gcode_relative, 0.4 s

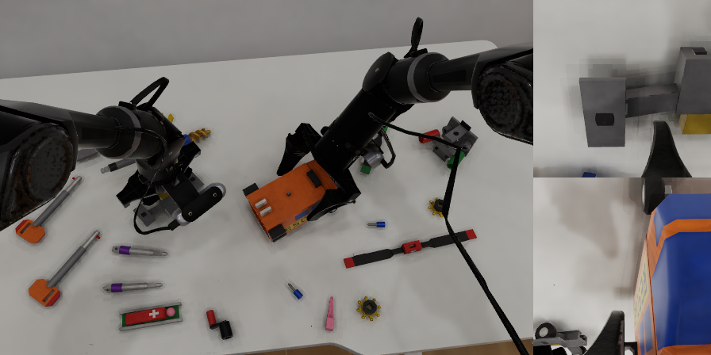R 379 -73 60, -23 56 -80, -93 -38 0, 87. L 430 153 24, 22 14 -97, -58 81 -1, 38. Camera 19 24 718, 51 -6 -86, -11 -99 0

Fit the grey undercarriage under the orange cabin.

T1 G91 G1 X-1.8 Y4.5 Z-6.3 A0.0 B0.0 C0.0 S85.6
T2 G91 G1 X1.3 Y0.7 Z-7.5 A0.0 B0.0 C0.0 S36.8
